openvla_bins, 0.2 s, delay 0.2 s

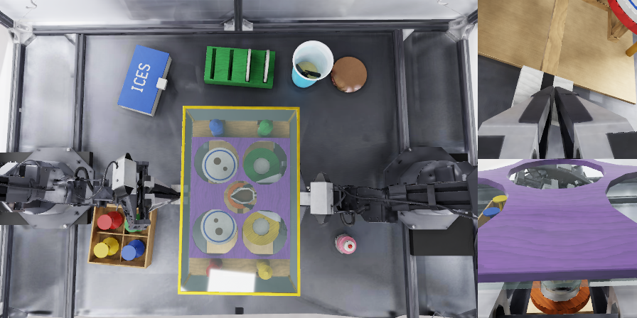R 21 77 687, -100 -2 5, 3 -99 10, 33. L -151 88 774, 86 10 49, 15 89 -44, 0. Camera 865, -1 -9 -100

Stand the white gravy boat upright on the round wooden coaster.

161 121 128 128 130 139 96 128 128 128 128 128 128 0
